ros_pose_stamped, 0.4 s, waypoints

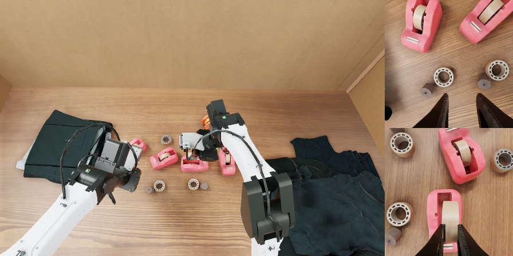R 408 -70 105, 1 49 -87, 100 5 4, 15. L 324 138 129, 37 -12 -92, -32 -95 -1, 29. Camera 68 -48 889, 49 -1 -87, 0 -100 2
right_pose: {position: {x: 0.4081, y: -0.0695, z: 0.1046}, orientation: {x: -0.663, y: -0.705, z: -0.187, w: 0.168}}
right_gripper: {position: 0.0147}
left_pose: {position: {x: 0.3235, y: 0.1378, z: 0.1289}, orientation: {x: 0.967, y: -0.160, z: 0.198, w: 0.030}}
left_gripper: {position: 0.0289}

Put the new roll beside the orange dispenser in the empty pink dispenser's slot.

right_pose: {position: {x: 0.4042, y: -0.0700, z: 0.1028}, orientation: {x: -0.664, y: -0.699, z: -0.191, w: 0.184}}
right_gripper: {position: 0.0092}
left_pose: {position: {x: 0.3234, y: 0.1383, z: 0.1292}, orientation: {x: 0.966, y: -0.160, z: 0.200, w: 0.031}}
left_gripper: {position: 0.0300}
